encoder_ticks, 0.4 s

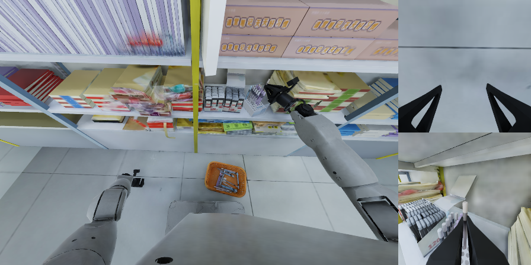R joints -16 -49 18 93 -52 -1 20, 710 -302 748, 82 57 6, 57 -82 0, 7. L joints 17 25 -4 -6 -4 22 27, 308 576 49, 0 0 -100, 0 -100 0, 89. Torso joints -611. Base. Camera 159 61 1153, 53 0 -85, 2 -100 1
1864,1489,2257,3109,1454,2038,2277,7,2239,2337,2005,1975,2005,2294,2352,89,-611,0,0,2048

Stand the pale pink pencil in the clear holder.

1862,1490,2258,3105,1456,2041,2280,2,2239,2337,2005,1975,2005,2294,2352,89,-611,0,0,2048
